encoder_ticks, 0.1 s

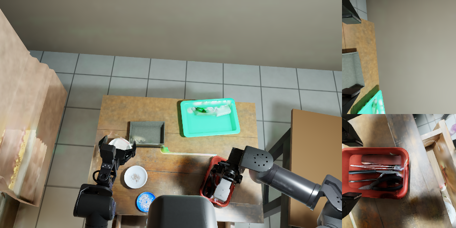R joints -60 -58 88 -114 26 -10 75, 348 -192 97, -1 0 -100, 37 93 0, 85. L joints 23 9 4 -135 8 39 -6, 462 233 197, 95 -13 -29, -14 -99 0, 107. Camera 26 25 1342, 43 1 -90, 6 -100 1
1369,1391,3053,755,2349,1933,2898,85,2308,2148,2095,516,2142,2494,1984,107

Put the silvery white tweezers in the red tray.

1377,1391,3044,756,2351,1929,2902,107,2308,2148,2095,516,2142,2494,1984,107
